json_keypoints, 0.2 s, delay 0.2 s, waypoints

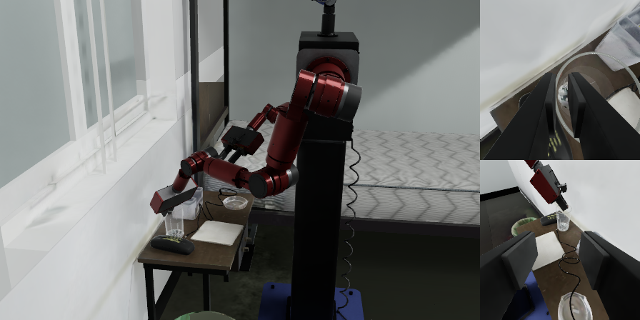R 351 -57 241, 49 69 -53, 82 -58 0, 44. L 533 166 118, 43 -44 -79, -64 -77 9, 11. Camera 47 1768 913, 13 -93 -34, -99 -14 0
{"right": {"points": [292.9, -140.3, 304.8, 324.9, -38.7, 240.9, 377.6, -75.7, 240.9]}, "left": {"points": [482.0, 218.6, 212.4, 523.3, 153.9, 118.9, 542.9, 177.5, 116.3]}}

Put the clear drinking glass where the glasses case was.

{"right": {"points": [292.7, -140.7, 305.2, 325.3, -39.4, 241.4, 376.8, -75.5, 241.4]}, "left": {"points": [480.5, 218.5, 208.7, 526.7, 158.0, 115.4, 539.4, 173.4, 113.9]}}
